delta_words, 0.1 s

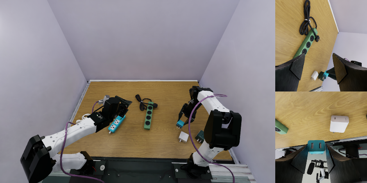R 271 710 373, -23 97 -5, 80 16 -57, 40. L -83 629 448, 28 47 84, 43 -84 32, 64. Camera 828, -2 74 67, 100 3 0

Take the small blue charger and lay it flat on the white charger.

R right 16 down 11 near 30 tipnear 8 ccw 6 tipright 2 close 14 L left 11 up 2 near 4 tipaway 1 cw 1 tipleft 2 close 1
